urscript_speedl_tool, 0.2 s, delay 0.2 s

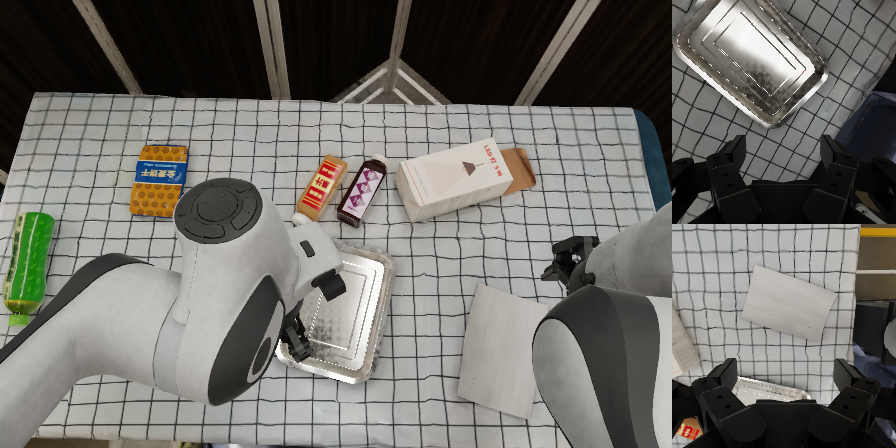R 275 561 102, 0 100 0, -2 0 -100, 85. L -61 656 105, 9 99 -12, 48 -14 -86, 66. Camera 872, 1 93 36, 100 -1 0

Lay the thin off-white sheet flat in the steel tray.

speedl(in_tool([0.000, 0.000, 0.000, 0.00, 0.00, 0.00]), a=5) # right
rq_move(0) # right
speedl(in_tool([0.099, 0.059, 0.075, -0.09, 0.05, -0.32]), a=5) # left
rq_move(57) # left
